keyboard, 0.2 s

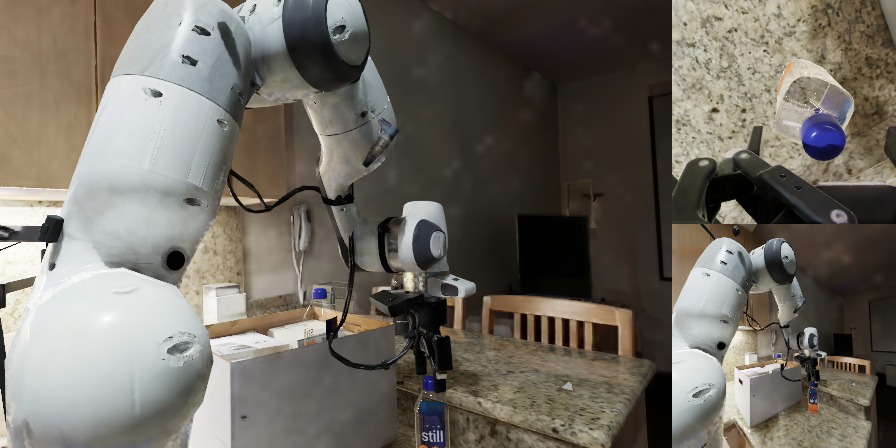R 169 292 768, 0 100 -1, -15 0 99, 88. Camera 460, 0 -3 100, 100 4 0

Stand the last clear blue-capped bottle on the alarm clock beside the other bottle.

> x40
